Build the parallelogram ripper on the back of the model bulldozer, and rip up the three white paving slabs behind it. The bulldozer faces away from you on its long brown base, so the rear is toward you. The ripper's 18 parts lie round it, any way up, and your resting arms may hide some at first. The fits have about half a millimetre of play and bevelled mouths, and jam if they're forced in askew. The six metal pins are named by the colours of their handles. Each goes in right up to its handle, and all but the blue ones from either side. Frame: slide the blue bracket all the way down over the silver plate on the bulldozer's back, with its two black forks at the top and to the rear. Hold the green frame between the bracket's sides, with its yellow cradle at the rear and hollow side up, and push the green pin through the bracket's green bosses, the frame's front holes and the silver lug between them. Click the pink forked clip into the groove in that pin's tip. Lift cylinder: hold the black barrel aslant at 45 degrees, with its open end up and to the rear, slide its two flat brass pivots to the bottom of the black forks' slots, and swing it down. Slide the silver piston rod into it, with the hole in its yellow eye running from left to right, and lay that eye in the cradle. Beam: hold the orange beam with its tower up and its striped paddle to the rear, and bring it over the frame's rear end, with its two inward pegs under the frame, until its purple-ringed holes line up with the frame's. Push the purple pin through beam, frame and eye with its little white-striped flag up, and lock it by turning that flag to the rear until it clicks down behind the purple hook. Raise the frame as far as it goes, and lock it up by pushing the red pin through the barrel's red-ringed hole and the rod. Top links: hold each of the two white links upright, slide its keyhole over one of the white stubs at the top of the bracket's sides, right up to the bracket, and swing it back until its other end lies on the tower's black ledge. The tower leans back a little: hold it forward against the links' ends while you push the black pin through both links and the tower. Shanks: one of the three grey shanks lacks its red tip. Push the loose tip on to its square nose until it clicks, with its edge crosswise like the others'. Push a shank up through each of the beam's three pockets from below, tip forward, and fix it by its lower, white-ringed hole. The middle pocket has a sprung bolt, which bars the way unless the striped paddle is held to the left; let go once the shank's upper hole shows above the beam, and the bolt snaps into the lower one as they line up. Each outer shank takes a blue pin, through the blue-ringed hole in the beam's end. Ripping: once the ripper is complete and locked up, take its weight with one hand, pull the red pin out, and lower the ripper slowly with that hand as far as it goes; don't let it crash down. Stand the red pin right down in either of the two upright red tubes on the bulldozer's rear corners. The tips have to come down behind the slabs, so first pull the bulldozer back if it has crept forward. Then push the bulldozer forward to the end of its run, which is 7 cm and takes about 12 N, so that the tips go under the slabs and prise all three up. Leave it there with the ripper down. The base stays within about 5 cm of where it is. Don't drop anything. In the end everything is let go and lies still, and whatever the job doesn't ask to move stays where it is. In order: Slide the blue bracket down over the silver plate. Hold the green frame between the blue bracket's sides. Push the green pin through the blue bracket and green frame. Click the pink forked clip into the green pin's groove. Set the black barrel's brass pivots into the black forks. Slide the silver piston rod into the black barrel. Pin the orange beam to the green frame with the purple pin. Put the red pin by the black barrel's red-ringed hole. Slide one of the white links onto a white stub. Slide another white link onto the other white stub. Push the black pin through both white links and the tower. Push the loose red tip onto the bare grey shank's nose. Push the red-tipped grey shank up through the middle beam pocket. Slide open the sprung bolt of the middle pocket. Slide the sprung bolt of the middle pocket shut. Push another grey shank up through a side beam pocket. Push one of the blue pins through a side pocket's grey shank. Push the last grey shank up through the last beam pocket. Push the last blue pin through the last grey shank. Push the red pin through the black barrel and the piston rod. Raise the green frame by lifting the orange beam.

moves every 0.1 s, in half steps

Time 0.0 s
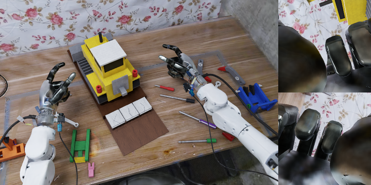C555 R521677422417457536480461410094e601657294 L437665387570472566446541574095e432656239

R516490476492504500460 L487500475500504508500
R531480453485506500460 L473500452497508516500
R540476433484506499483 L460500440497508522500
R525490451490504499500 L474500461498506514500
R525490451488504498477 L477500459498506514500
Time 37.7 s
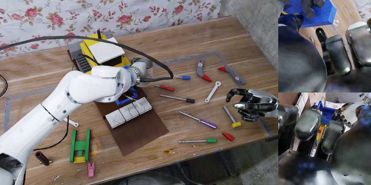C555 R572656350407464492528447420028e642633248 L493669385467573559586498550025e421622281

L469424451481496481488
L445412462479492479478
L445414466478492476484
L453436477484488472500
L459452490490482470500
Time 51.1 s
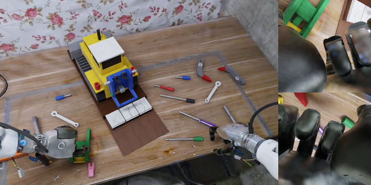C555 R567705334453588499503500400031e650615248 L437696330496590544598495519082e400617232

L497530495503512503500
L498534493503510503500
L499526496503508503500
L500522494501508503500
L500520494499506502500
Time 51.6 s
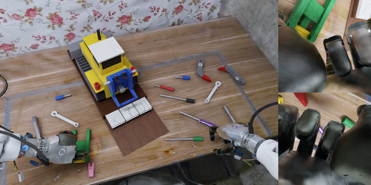C555 R567705334453588499503500400031e650615248 L436702329497589546599498511082e401619232

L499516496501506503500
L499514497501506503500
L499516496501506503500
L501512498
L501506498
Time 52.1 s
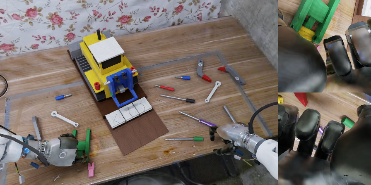C555 R567705334453588499503500400031e650615248 L436705328497588547600500507082e401620233

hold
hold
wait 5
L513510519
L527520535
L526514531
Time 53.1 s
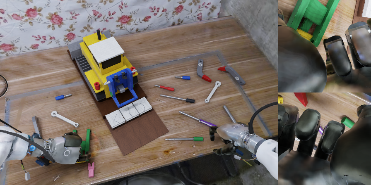C555 R567705334453588499503500400031e650615248 L439708331497588547600500506082e402623236

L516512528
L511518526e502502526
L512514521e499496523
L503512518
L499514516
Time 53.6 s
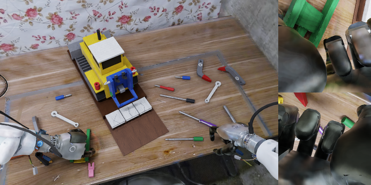C555 R567705334453588499503500400031e650615248 L441712336497588547600500507082e403624241

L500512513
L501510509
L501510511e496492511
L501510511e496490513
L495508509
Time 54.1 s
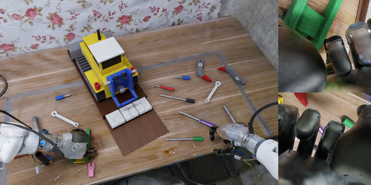C555 R567705334453588499503500400032e650615248 L441715337498588547600499506082e404625244

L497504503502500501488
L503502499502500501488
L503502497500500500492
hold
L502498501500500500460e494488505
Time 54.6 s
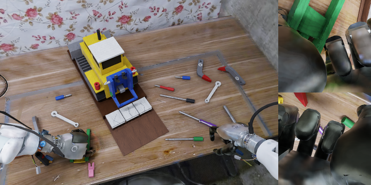C555 R567705334453588499503500400032e650615248 L442716337498588547600499506068e404625243

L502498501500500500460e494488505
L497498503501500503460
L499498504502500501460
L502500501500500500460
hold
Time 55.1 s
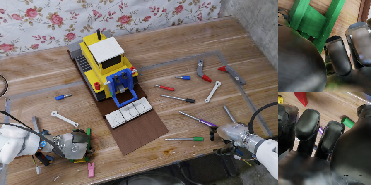C555 R567705334453588499503500400032e650615248 L441716337497588547600500506066e403623244

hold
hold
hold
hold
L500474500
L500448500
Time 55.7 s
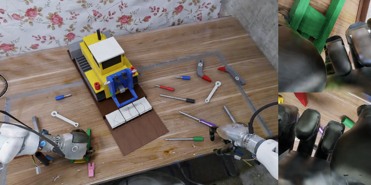C555 R567705334453588499503500400032e650615248 L442713337497588547600500506066e403622244

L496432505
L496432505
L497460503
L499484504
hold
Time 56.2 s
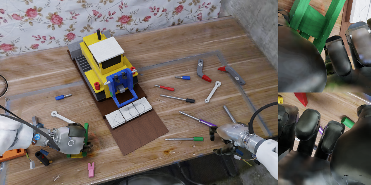C555 R567705334453588499503500400032e650615248 L441703337497588547600500506066e401618242

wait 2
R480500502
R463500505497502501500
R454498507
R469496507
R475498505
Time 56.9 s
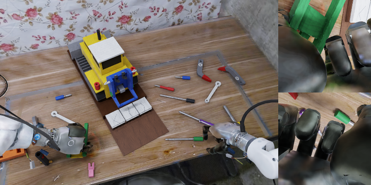C555 R561705336453588499502499400032e649619255 L441703337497588547600500506066e401618242

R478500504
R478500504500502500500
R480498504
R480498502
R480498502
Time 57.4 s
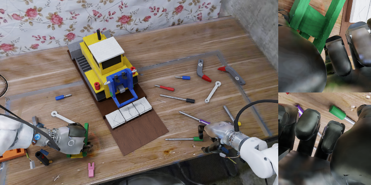C555 R556705336453588499501500400032e647622260 L441703337497588547600500506066e401618242

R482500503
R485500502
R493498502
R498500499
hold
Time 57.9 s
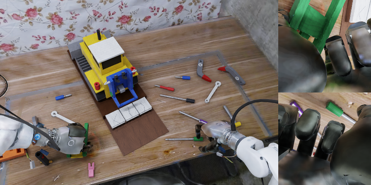C555 R554705337453588499501500400032e646624262 L441703337497588547600500506066e401618242

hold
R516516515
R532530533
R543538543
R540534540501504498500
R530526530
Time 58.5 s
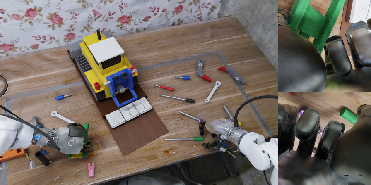C555 R560711343453588499501499400032e646624261 L441703337497588547600500506066e401618242

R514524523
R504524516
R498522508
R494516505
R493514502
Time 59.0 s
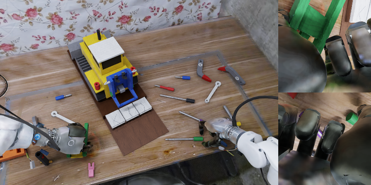C555 R561716346453588499501499400032e645627262 L441703337497588547600500506066e401618242

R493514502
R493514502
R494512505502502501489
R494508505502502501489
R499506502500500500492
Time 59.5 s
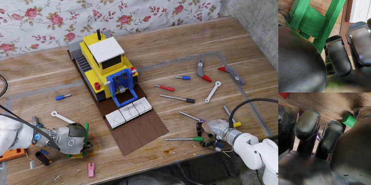C555 R559718346453588500500500400022e644629263 L441703337497588547600500506066e401618242

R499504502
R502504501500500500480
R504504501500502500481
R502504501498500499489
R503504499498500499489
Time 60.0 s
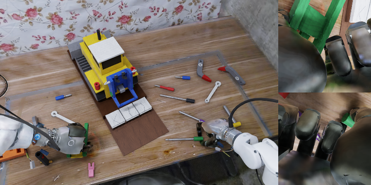C555 R559718346452588500500500400014e644629263 L441703337497588547600500506066e401618242

R503502499500500500489
hold
hold
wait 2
R500478500
R500452500
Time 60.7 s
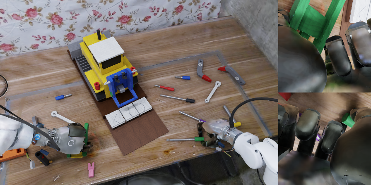C555 R560717346453588499500499400014e644628263 L441703337497588547600500506066e401618242

R497430503
R494426505
R495454503
R495478503
R496494499
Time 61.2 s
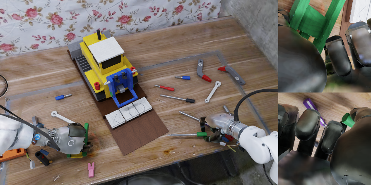C555 R560707346453588500500499400014e646624263 L441703337497588547600500506066e401618242

R496494501
R495492503
R495492503
R495494503
R497498501
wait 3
R521492519496496499490 L515490478504496499490
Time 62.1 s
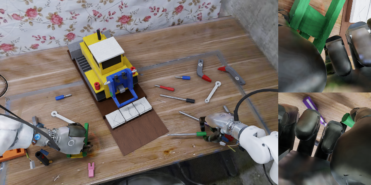C555 R559706346452588499501499400014e647623263 L442703337497588548600500507066e400617241

R543484538494492498490 L531478455508494500490
R566480558495492496490 L541478435506494502490
R549490538497496497490 L527490454
R529490549497494497490 L538490472506496502490
R511490560492488498490 L553484485510490503490
